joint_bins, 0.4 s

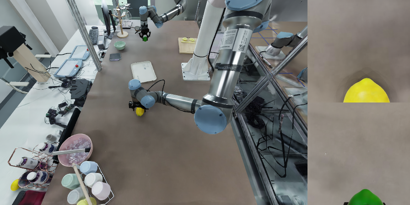R joints 54 -74 95 -80 125 -55, 534 -436 98, 0 0 -100, 98 17 0, 50. L joints -53 -100 -86 -117 -125 47, 514 508 32, 0 -1 -100, -100 8 0, 88. Camera 377 1057 922, 2 -58 -81, -100 -3 -1

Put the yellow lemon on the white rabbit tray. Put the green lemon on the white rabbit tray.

128 128 128 128 128 128 27 129 128 130 126 128 127 255
